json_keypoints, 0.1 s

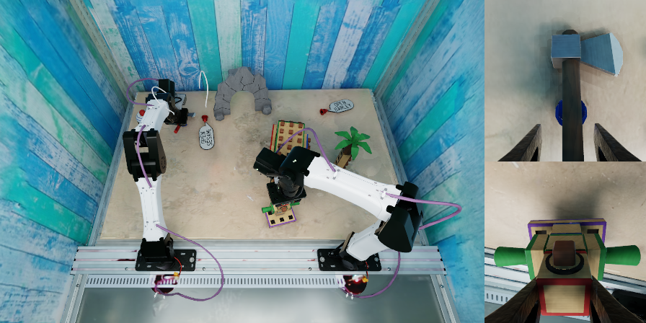R 153 -81 155, 2 2 -100, 24 -97 -2, 31. L 560 314 45, 39 -4 -92, -12 -99 -1, 38. Camera -152 25 943, 49 2 -87, 0 -100 -2
{"right": {"points": [150.4, -84.1, 274.5, 147.2, -56.6, 155.0, 159.1, -105.8, 154.1]}, "left": {"points": [513.4, 318.1, 155.5, 556.3, 284.5, 44.6, 563.4, 342.5, 45.2]}}

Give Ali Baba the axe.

{"right": {"points": [150.4, -84.2, 274.4, 150.8, -71.5, 154.6, 155.5, -91.0, 154.2]}, "left": {"points": [513.5, 318.1, 155.5, 556.9, 287.0, 44.8, 563.3, 340.0, 45.2]}}
